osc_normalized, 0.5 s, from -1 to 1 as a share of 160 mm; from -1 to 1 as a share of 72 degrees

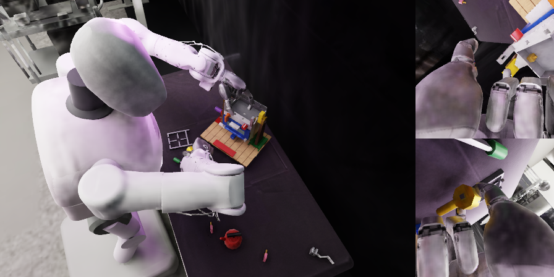R 298 64 32, -23 47 -85, -94 -33 7, 30, tips -51 -75 196, -49 -115 197, -27 -77 96, -7 -80 91, 11 -88 81. L 501 28 248, -12 -63 -77, 97 10 -23, 67, tips -57 57 196, -57 136 197, -27 77 97, -6 80 92, 12 87 83. Camera 120 -559 1063, 22 52 -83, 92 -40 -1

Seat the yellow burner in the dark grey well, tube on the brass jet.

[0.002, -0.001, 0.112, 0.000, 0.000, 0.000, 0.60, 0.000, 0.000, 0.000, 0.000, 0.000, 0.000, 0.000, 0.000, 0.000, 0.000, 0.000, 0.000, 0.000, 0.000, 0.000, 0.000, 0.000, 0.000, 0.000, 0.000, 0.000, -0.44, 0.000, 0.000, 0.000, 0.000, 0.000, 0.000, 0.000, 0.000, 0.000, 0.000, 0.000, 0.000, 0.000, 0.000, 0.000]
